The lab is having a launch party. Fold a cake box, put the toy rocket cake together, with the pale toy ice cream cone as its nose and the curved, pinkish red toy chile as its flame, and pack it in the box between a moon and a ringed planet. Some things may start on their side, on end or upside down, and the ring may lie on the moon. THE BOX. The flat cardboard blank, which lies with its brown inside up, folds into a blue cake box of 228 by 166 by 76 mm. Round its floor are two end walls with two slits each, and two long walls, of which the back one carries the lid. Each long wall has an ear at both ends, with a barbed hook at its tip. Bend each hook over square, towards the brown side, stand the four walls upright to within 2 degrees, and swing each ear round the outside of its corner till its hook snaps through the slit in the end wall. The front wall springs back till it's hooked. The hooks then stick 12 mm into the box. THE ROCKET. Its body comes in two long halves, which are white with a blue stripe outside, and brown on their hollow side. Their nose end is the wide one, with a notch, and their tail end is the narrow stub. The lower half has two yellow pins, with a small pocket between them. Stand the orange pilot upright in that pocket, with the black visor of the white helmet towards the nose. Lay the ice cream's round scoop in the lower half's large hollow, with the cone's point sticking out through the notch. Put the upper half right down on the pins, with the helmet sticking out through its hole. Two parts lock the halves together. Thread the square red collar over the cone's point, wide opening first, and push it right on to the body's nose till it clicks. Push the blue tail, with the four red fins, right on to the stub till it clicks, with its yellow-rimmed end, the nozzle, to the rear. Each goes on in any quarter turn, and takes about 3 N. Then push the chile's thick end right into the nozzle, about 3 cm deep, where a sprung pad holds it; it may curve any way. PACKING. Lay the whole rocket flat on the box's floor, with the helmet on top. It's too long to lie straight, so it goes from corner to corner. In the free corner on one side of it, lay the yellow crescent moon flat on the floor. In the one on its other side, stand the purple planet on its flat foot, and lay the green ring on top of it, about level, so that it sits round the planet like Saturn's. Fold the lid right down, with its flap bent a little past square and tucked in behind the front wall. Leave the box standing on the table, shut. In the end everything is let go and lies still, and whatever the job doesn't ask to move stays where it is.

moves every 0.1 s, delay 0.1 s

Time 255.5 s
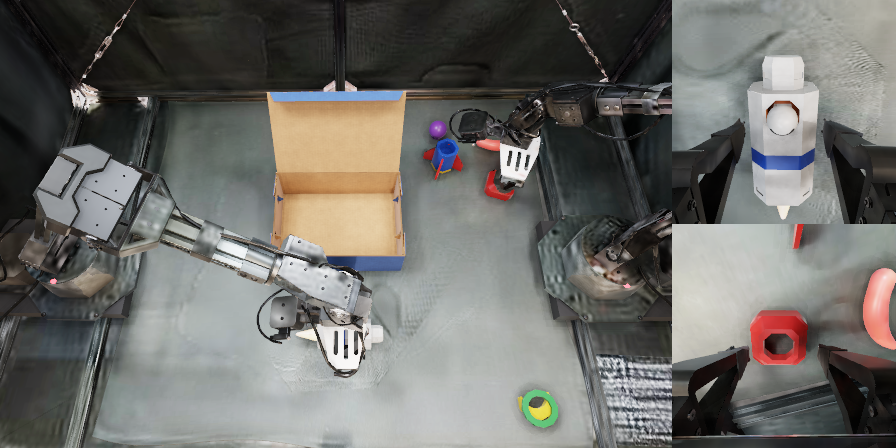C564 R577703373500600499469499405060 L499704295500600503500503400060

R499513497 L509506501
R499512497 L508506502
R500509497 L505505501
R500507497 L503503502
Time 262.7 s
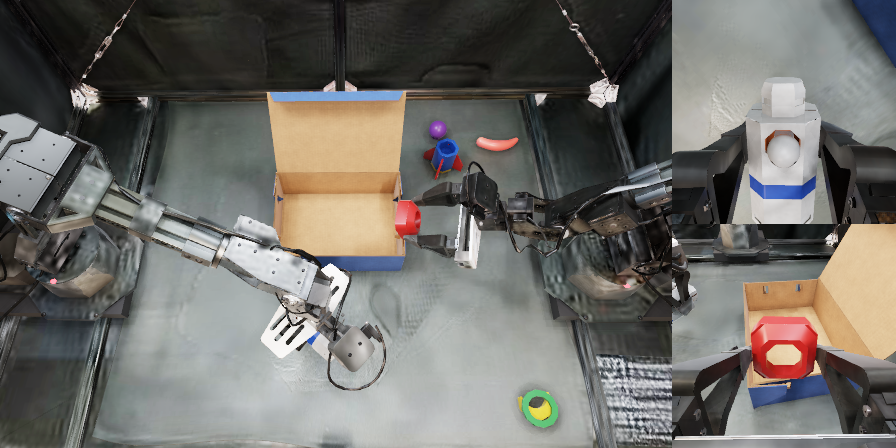C564 R521676334408535517483505402055 L481692296497600499563503578048

R486494458498494515490 L496496494499486499490
R489494459498494514490 L496496495499487499490
R494495458498493514490 L496496494499486498490
R496493457499492514490 L496497495499485498490
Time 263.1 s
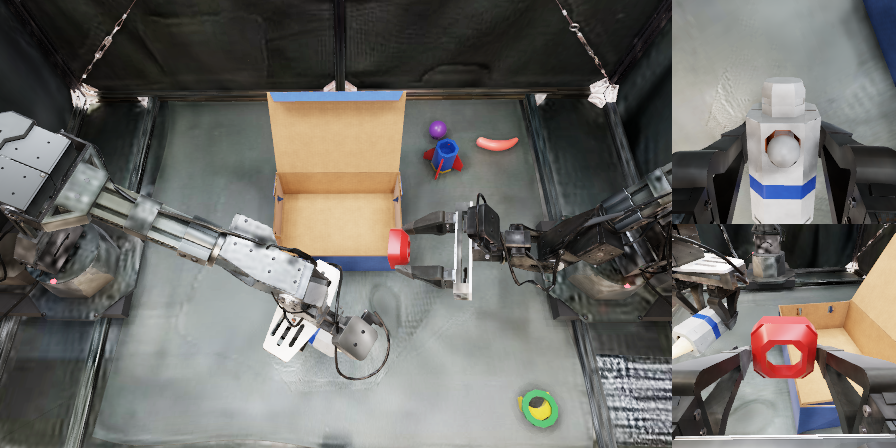C564 R516674321403520510490499401055 L479691295497600499547502588048

R498494460499493513490 L496497494499487499490
R492502463500494511490 L496496494499487499490
R485510464500495509490 L495496494499486499490
R484511468500496507490 L496497494499488499490
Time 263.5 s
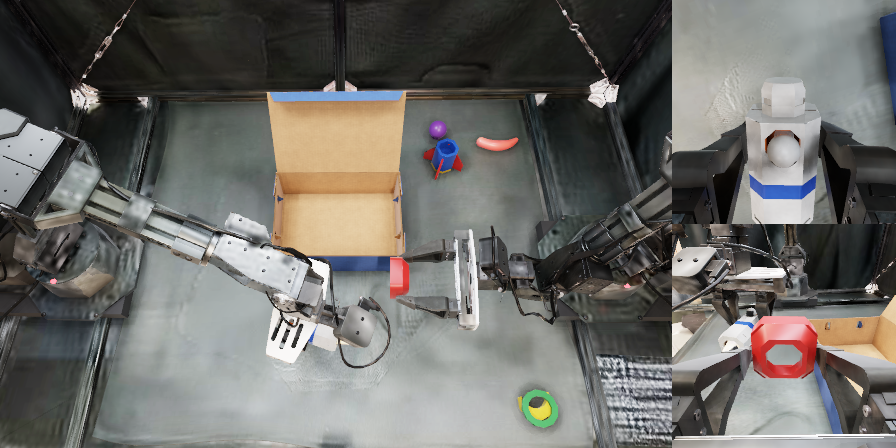C564 R515675308400507503497499400055 L477690295498600498529502596048

R485513472500497505490 L497497495499489499490
R487514478500498504490 L498497495499491498490
R488514481500498503490 L498498495499492498490
R490512484 L499498495499493499490
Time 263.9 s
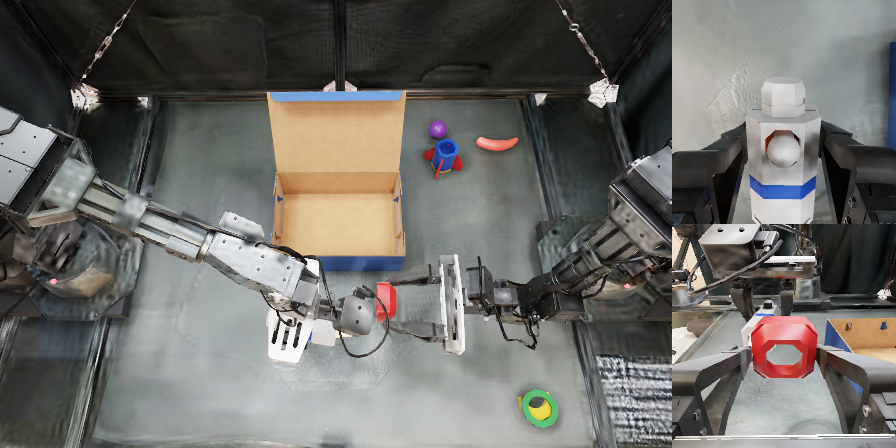C564 R510680301400502501499500400055 L476690295498600498515502599048

R492509486 L499498495499495499490
R493507487500498502490 L499498495499496499490
R495504488 L500498495
R496503489 L500498495499497499490
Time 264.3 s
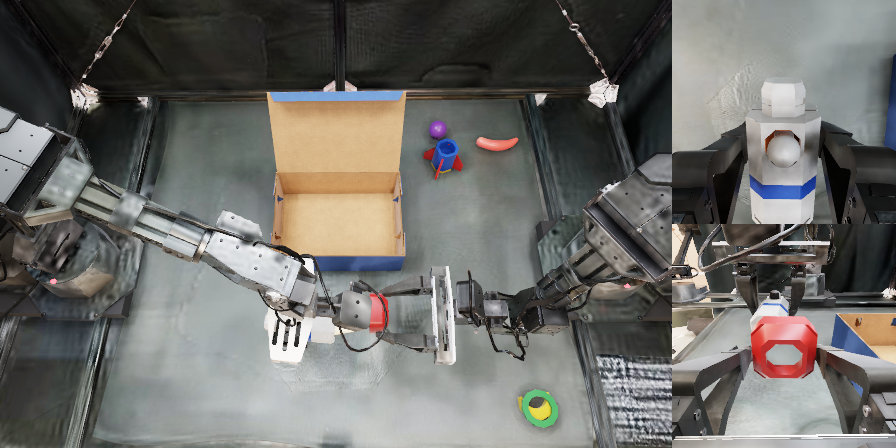C564 R508684298400502501499501400055 L475690294498600497507503600048

R496504490 L500498496499496499490
R496504490 L499499495500495499490
R496503490499498502490 L499498496500495498490
R497502491 L499499496500497499490
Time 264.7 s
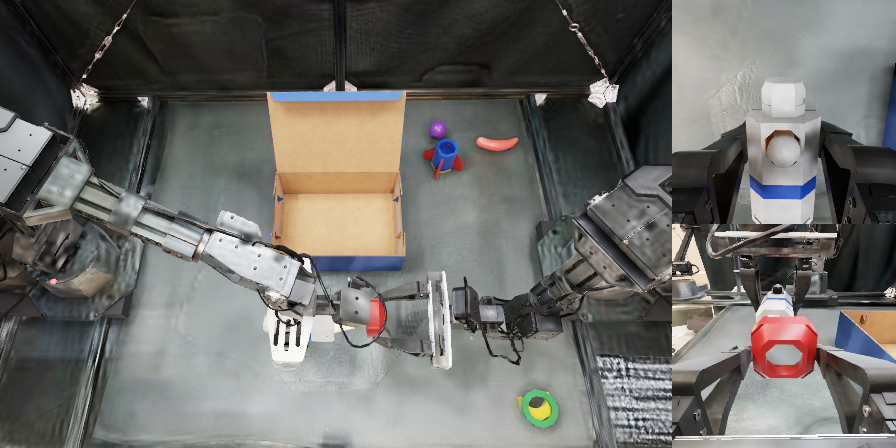C564 R507687297400502501499502400055 L475690294498600497501503600048

R498499491499498502490 L501498496
R499498493 L501499496
R499497493 L501498496
R499498493 L501499496
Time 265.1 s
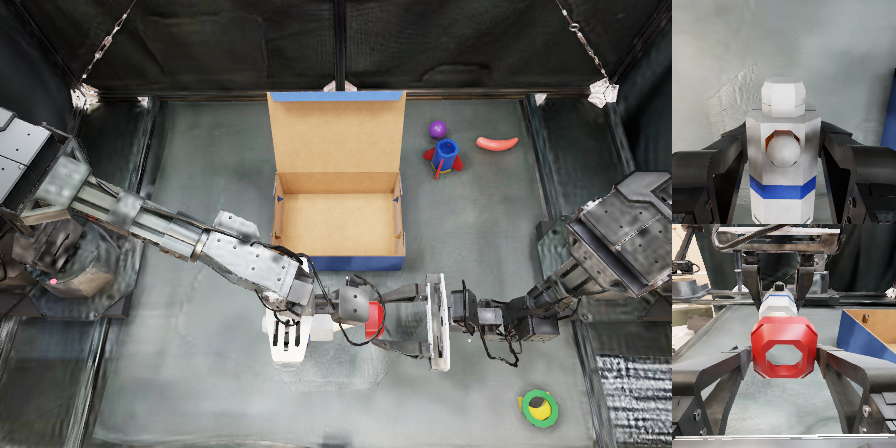C564 R506688296400501500500502400055 L475690294498600498499502600048

R499497493 L501499497
R500498495 L502498498
R500498497
hold
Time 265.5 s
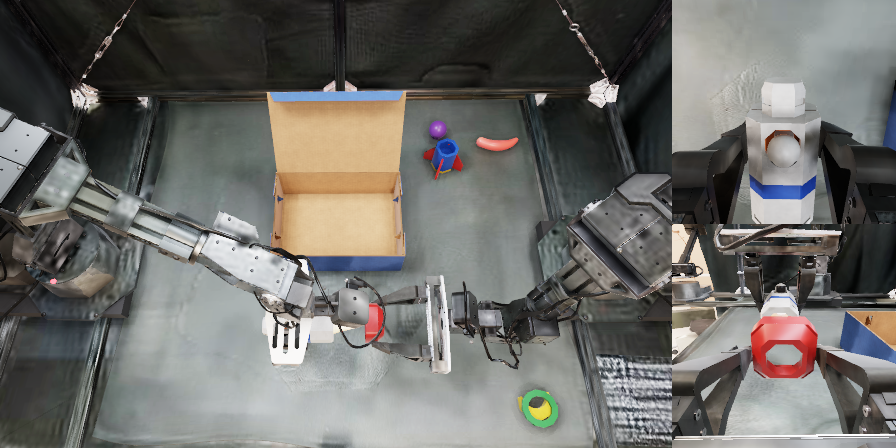C564 R506687295400500499501502400055 L475689293498600497500503600048

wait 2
R499500499
R498500499
R496500499499499501490
R494501499
R488501501
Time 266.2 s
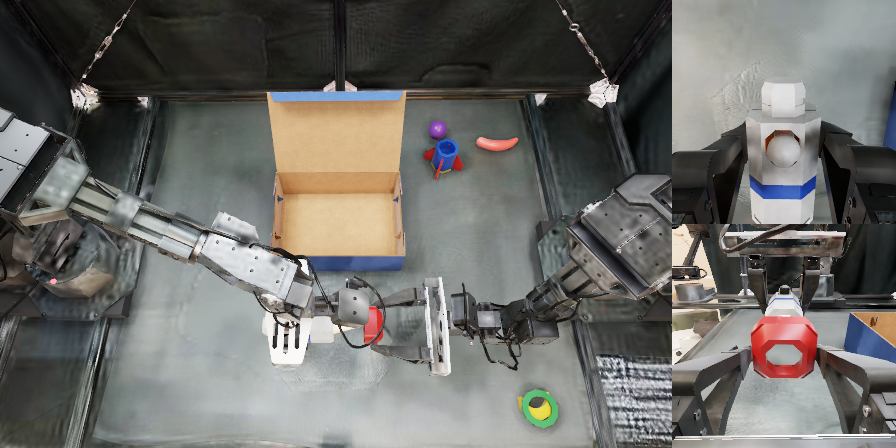C564 R505687294400499498502500400055 L475689293499600497500503600048

R483501503
R487502505
R488502504
R489502504
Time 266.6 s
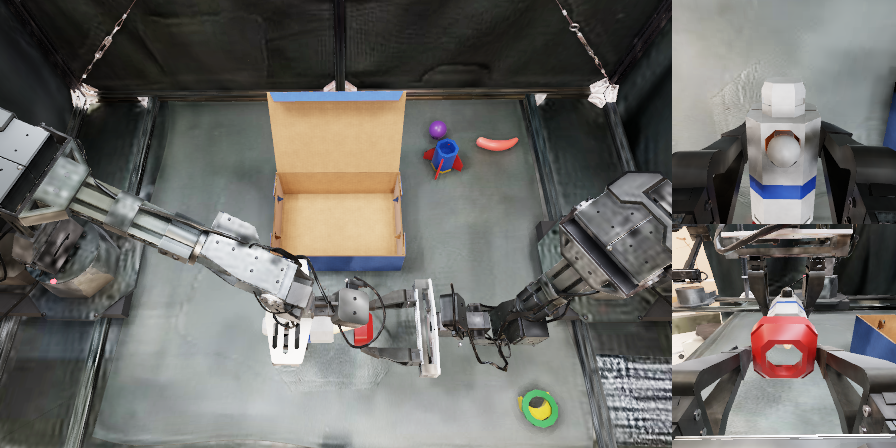C564 R501687293400498497503499400055 L475689293499600497500503600048

R488501505
R489501506
R491502505
R491501504
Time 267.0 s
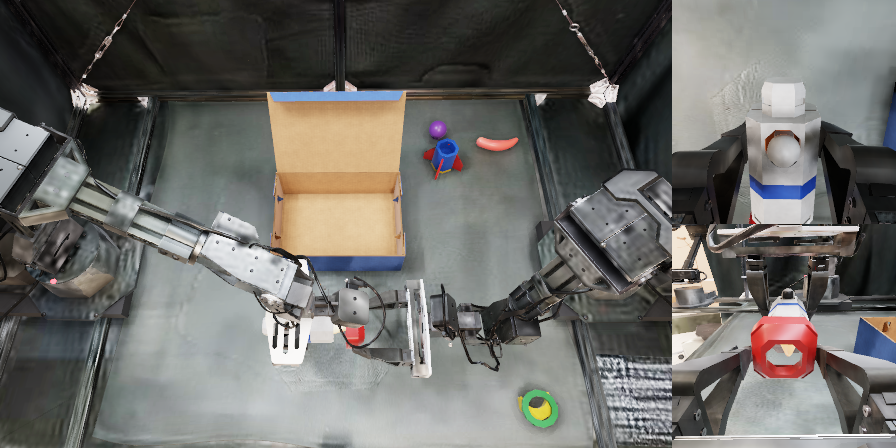C564 R498687293400499497503499400055 L475689293499600497500503600048

R491501505
R491500504
R494501505
R496501505
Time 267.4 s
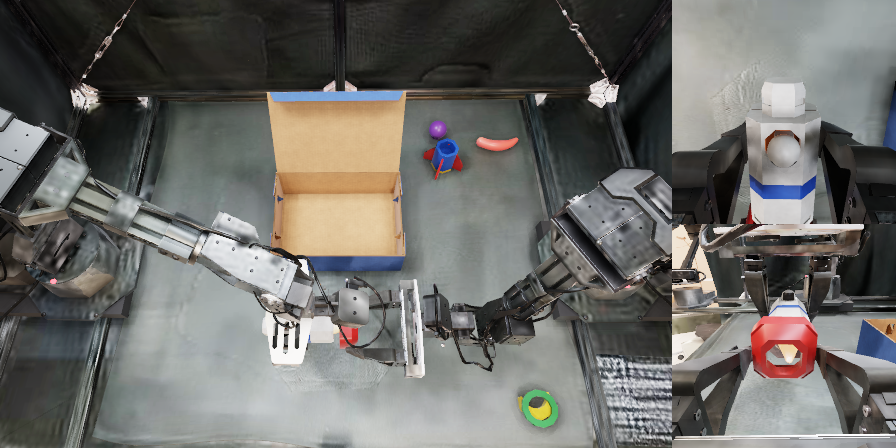C564 R496687293400499497503499400055 L475689293499600497500503600048

R498501504
R498501504
R498501504
R498501505
R498500505
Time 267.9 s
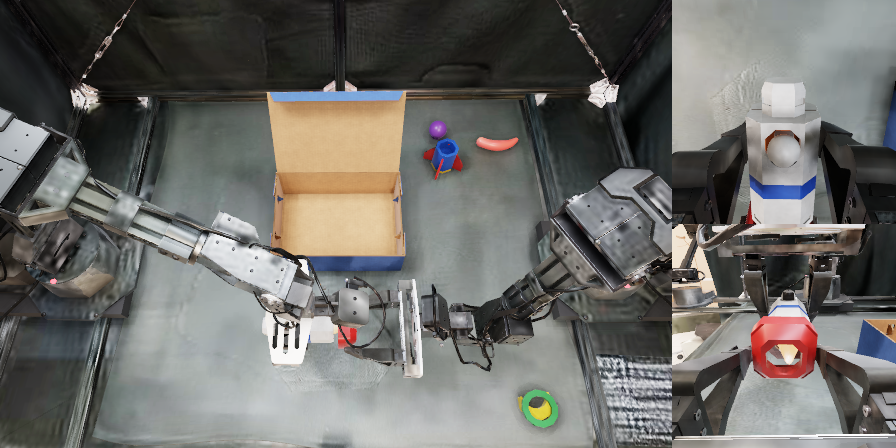C564 R495687293400499497503500400055 L475689293499600497500503600048

R499500502
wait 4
R499501500
R499501500
R498501500
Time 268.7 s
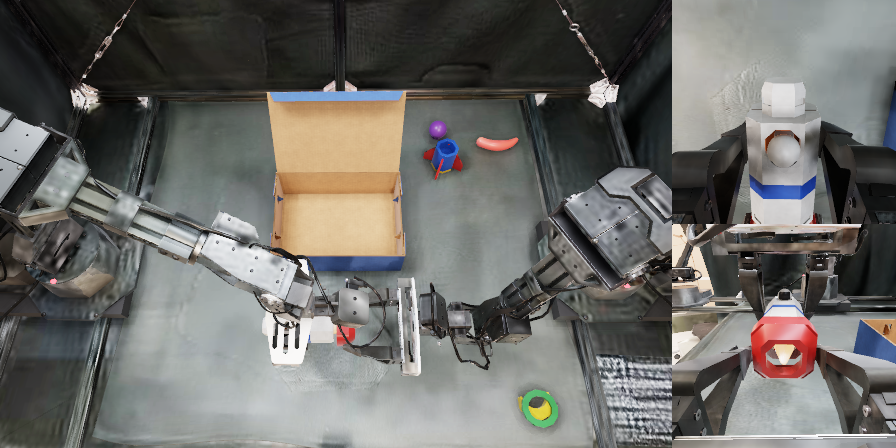C564 R495687294400499498502500400055 L475689293499600497500503600048

R496500500
R493500500
R492500500
R491500500
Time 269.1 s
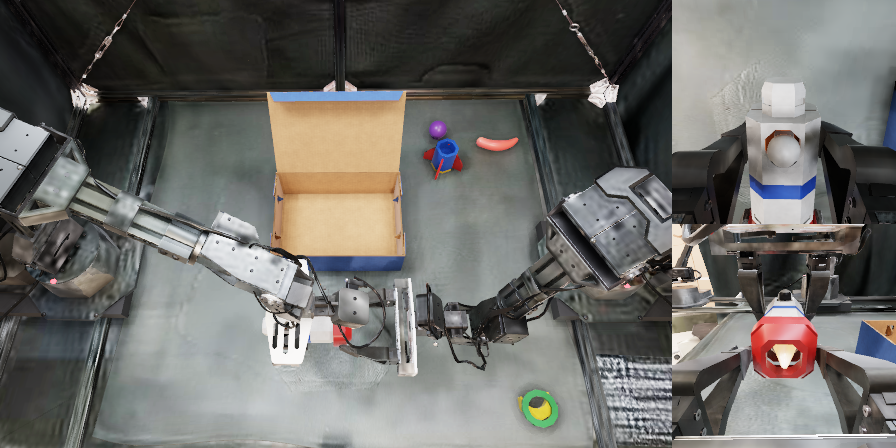C564 R493687294400499498502500400055 L475689293499600497500503600048

R491500500
R491500500
R491500500
R490501501
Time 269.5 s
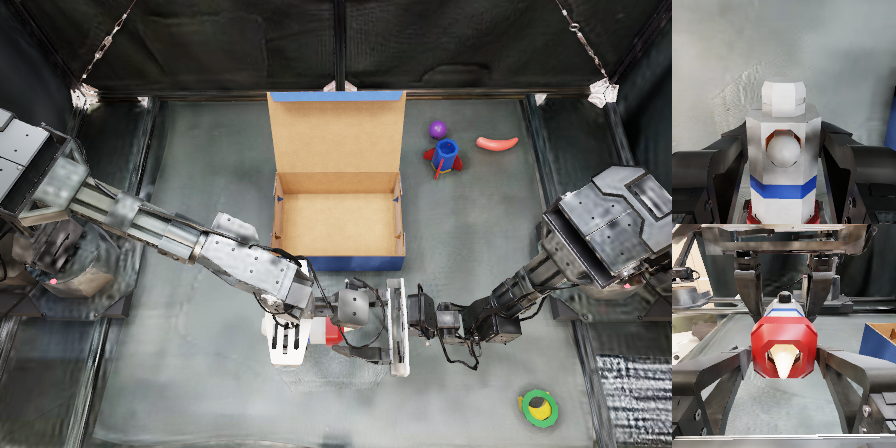C564 R490687294400499498502500400055 L475689293498600497500503600048

R493500500
R495500501
R494500501 L502500501
R495500501 L502500501
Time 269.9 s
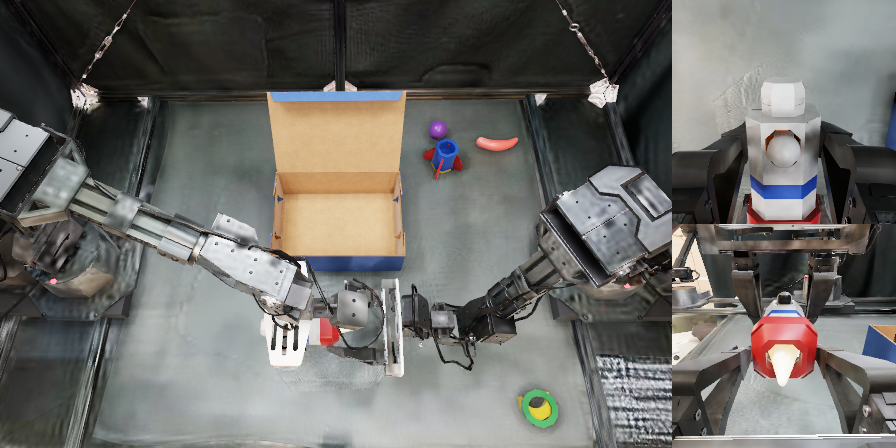C564 R488687293400499497503500400055 L474689292498600497500503600048

R496500503 L503500503
R497500504 L504500503
R497499503 L504500503
R499500503 L504500503
R502500503 L504500503
R504500503 L504500502
R505500503 L504500503
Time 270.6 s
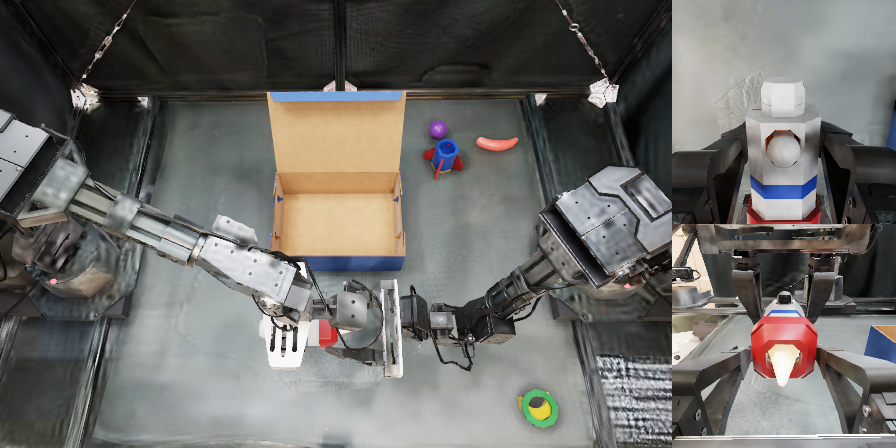C564 R488687293400499497503500400055 L474689292497600497500503600048

R505500502 L503500503
R504500503 L502500502
R503501502 L502500501
R502501502 L501500502
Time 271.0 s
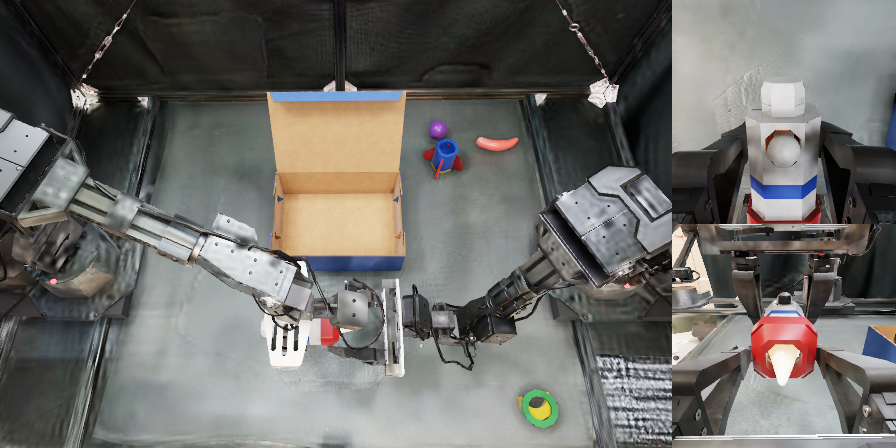C564 R488687293400498498502501400055 L474689293498600497499503600048

R502500501
R502500501
R502500501
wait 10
R500501500500500500514
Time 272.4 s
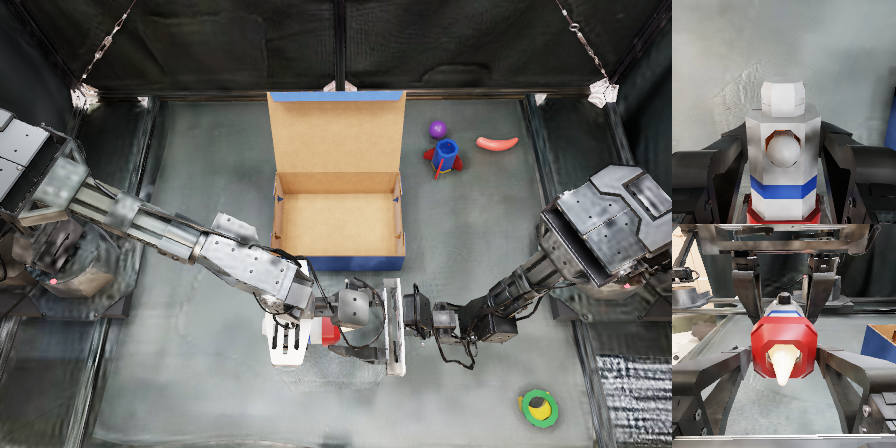C564 R489687294400499498502500400055 L475689293499600497500503600048

hold
hold
hold
hold
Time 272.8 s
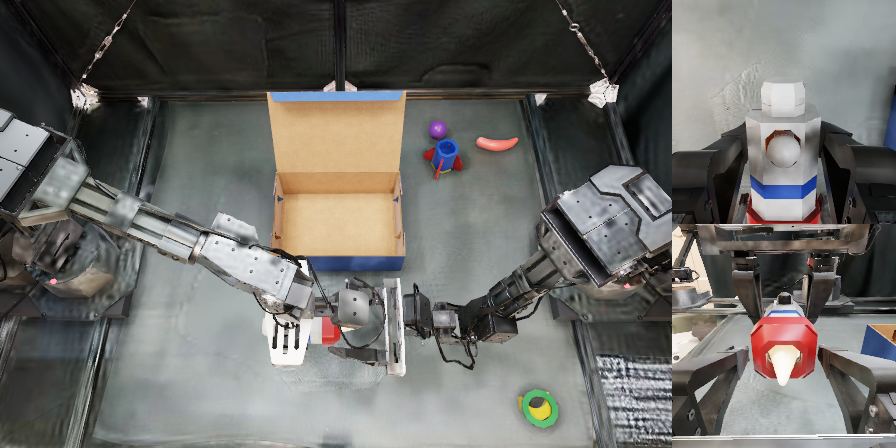C564 R489687294400499498502500400060 L475689293499600497500503600048

hold
R500500500
R501500500
R504500500
R508500500
R518501500
R525500497
R531498498 L500500498499501497490
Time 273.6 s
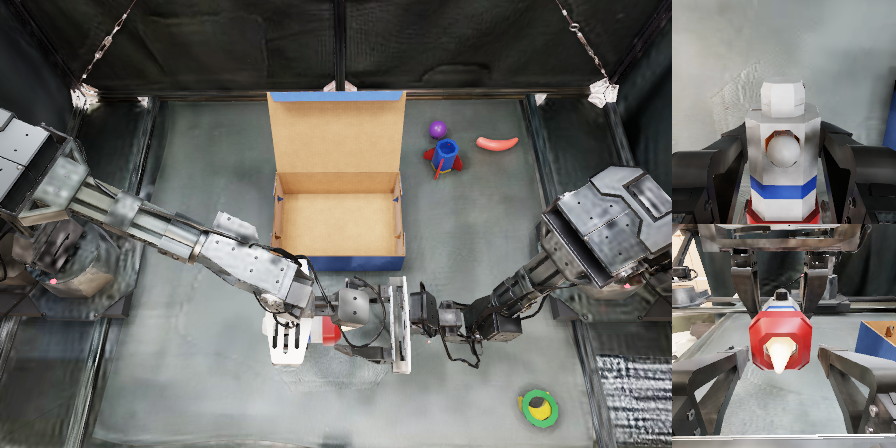C564 R492688295400499499501500400060 L475689293499600497499503600048

R532496500499499499500 L500500499498501494490
R527493512496501493500 L499500501496502488490
R522491522493502488500 L498500502495502484490
R520491532491503485500 L498499503495502481490
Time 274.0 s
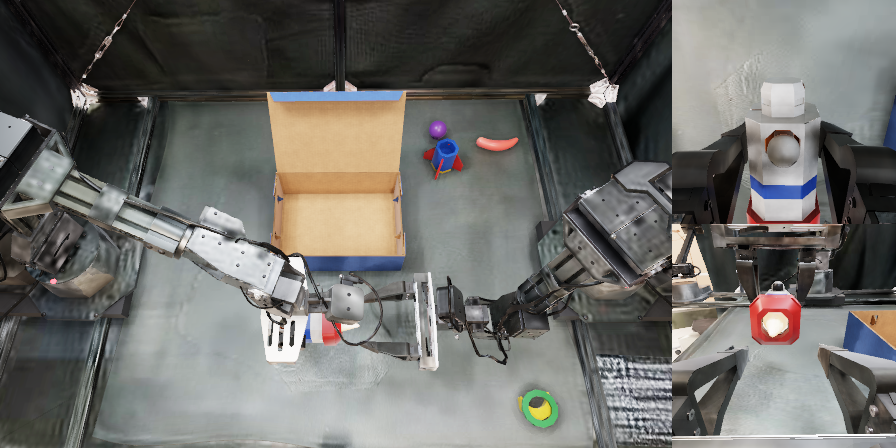C564 R503686298400506499501496400060 L476688293513599493501507600048

R518494538490505484500 L498501504495502481490
R514498528493503489500 L498503503497502488490
R513498526493504490500 L498504504497502488490
R514498530492505488500 L497505505497502487490
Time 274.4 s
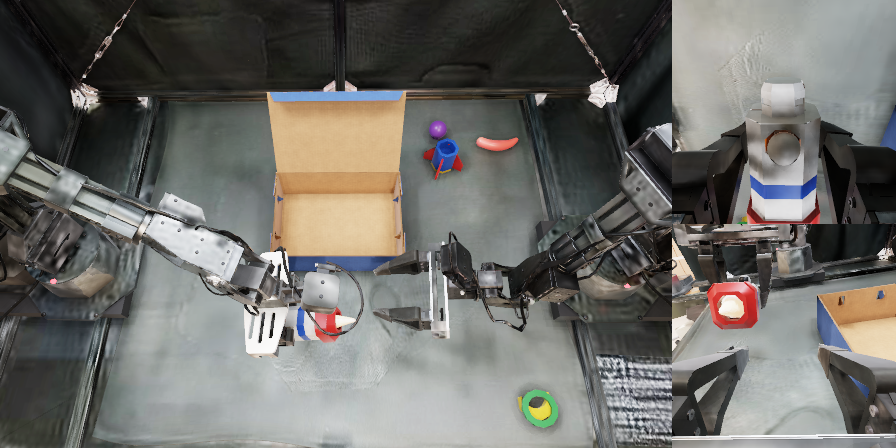C564 R508684308402520503494487401060 L476686293530595488505512599048

R512497528493505490500 L498504504497501488490
R515499530493506490500 L498503504497501488490
R518500529491506488500 L497502504497501486490
R517501527492505489500 L497502504498501488490
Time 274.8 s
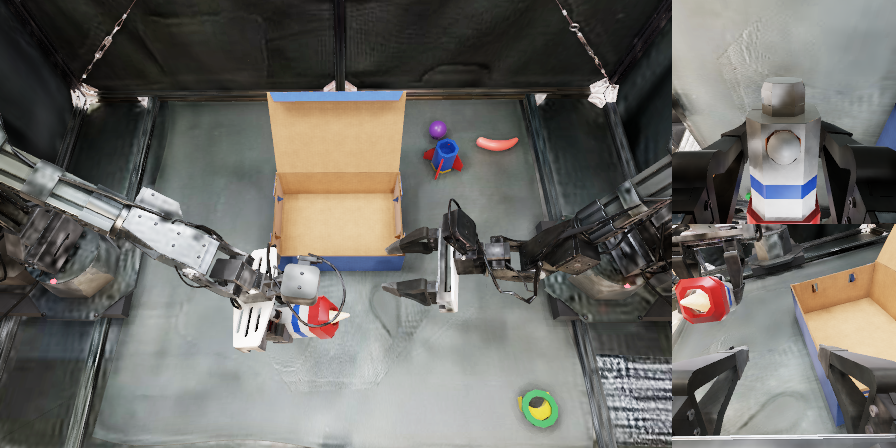C564 R513682318405532507486479403060 L476685294545587483509515599048

R515502531493507489500 L497503503498501487490
R515502533493508489500 L498505504498502486490
R512502528494507491500 L499506503499502488490
R514501529494508490500 L498505504499501488490
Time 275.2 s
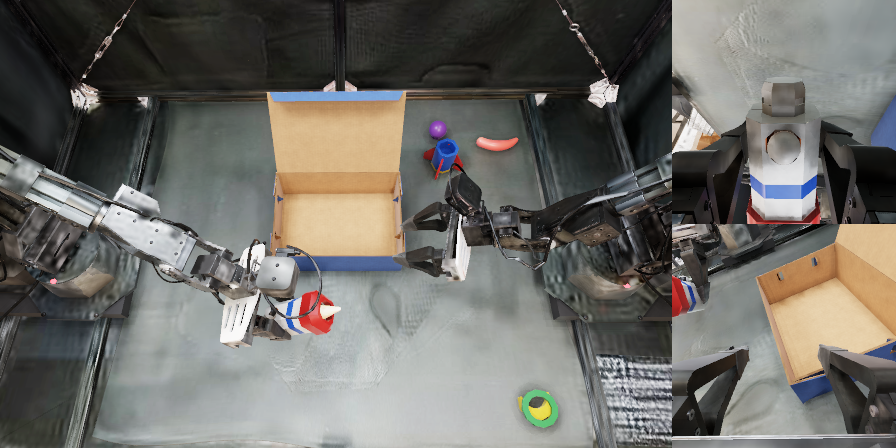C564 R519682330411544513473472408060 L476684295560577479513516598048

R517501530493508489500 L496503505498501486490
R514499528494508491500 L496504504498501488490
R512499531494509490500 L497503504498501486490
R510500533493510488500 L496503505499500484490
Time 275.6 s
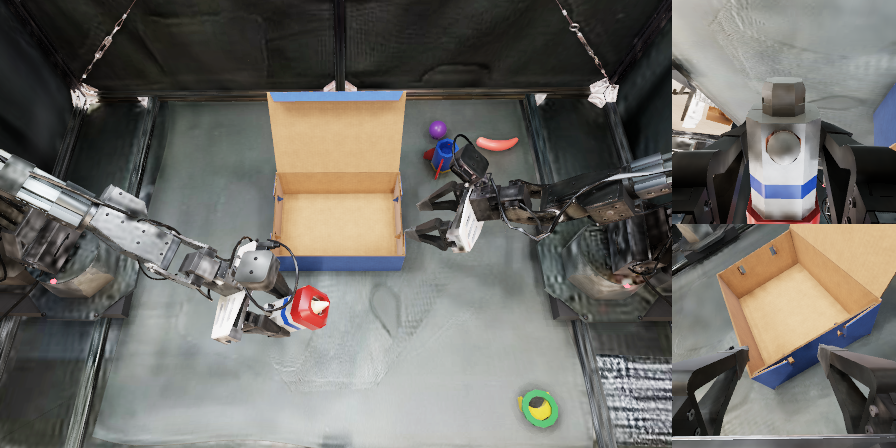C564 R526683340419556518460468414060 L476683296572565477517516597048

R506499525496507491500 L496504505499500488490
R506498526496507490500 L496504504499500488490
R508499529494508488500 L496505504499501485490
R514498538492512486500 L495504506500500482490
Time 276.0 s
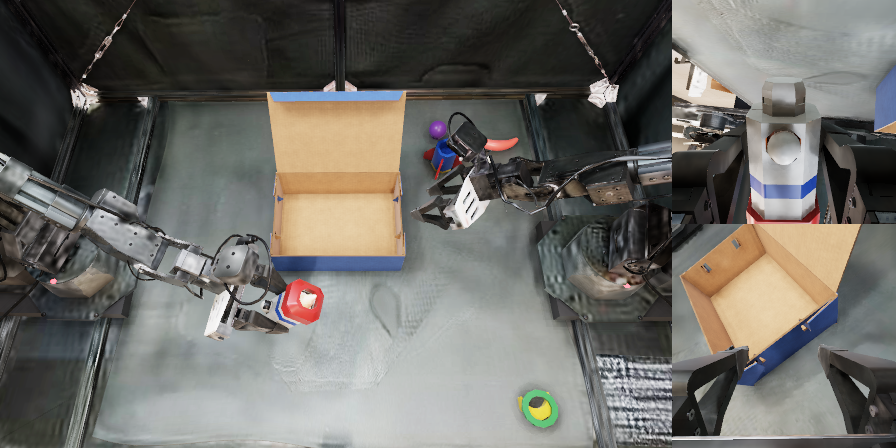C564 R531683351431569522445470422060 L476680297585547475521514597048

R517497539492512485500 L493505507500500481490
R515498536491511485500 L493505507501500481490
R513501534491510484500 L492506506501500482490
R511502533490509483500 L492505507502500481490
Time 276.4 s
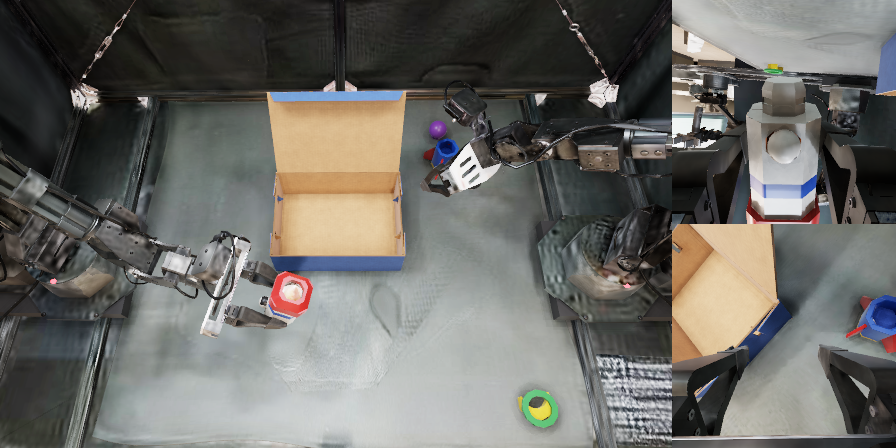C564 R537683362446581523431473433060 L476677298593525475524509597048

R511503533490509483500 L491504507502499481490
R513502533490509483500 L491505507501499485490
R514502532490509484500 L491506506501499488490
R514502532490509484500 L491510505502499495490
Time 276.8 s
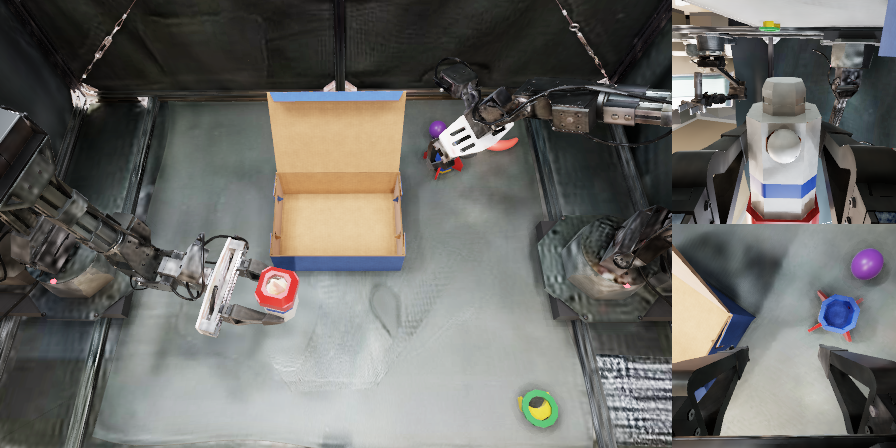C564 R543684372466592518419481445060 L475675300597502476524503597048

R512502529490508485500 L493510504
R507502521493506489500 L493512503
R505501518494504491500 L493512503502500503490
R504501517495504492500 L494512502502500503490
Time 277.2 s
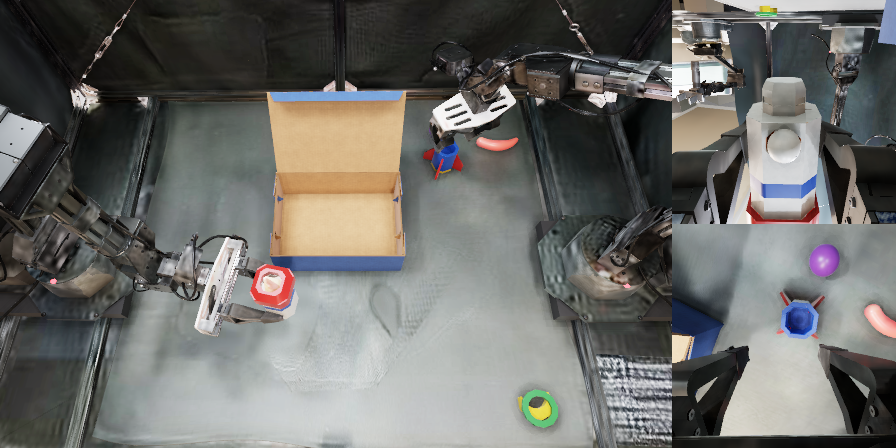C564 R548685380483598510411489455060 L475674300597496476524501597048

R504501517495504493500 L494513502502500503490
R503501515495503494500 L495510502
R502500512496503495500 L497505501
R501500511497502495500 L499502501
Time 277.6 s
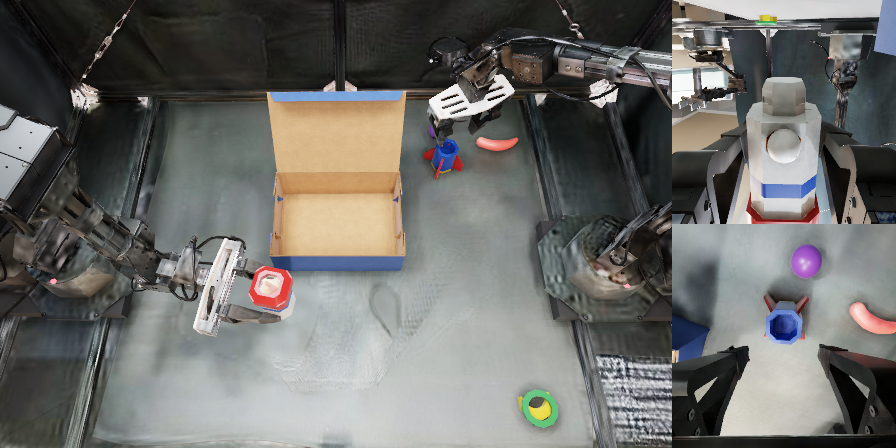C564 R550685384492600504409494460060 L473677301597499476524500597048

R502500510497502496500 L499502500
R502500511498502496500
R502500510497502496500
R500499508498502498500
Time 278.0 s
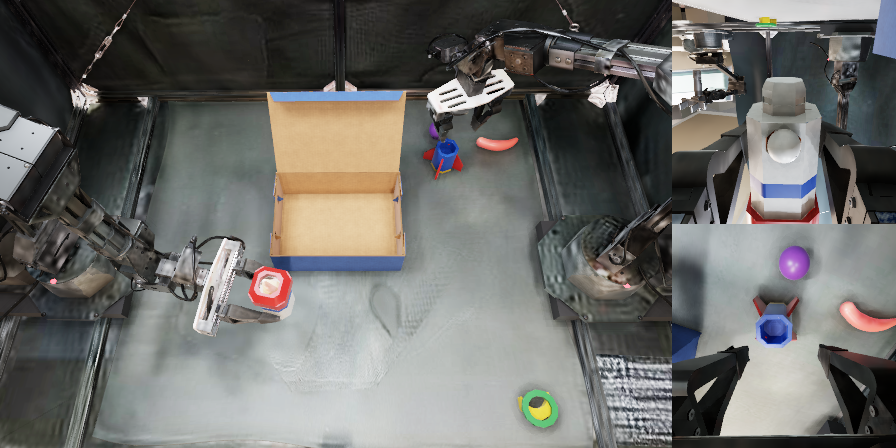C564 R552686387497600501408498462060 L473677301597499476524500597048

R499499505
R498499504
R498499504
R497499504
R498499504
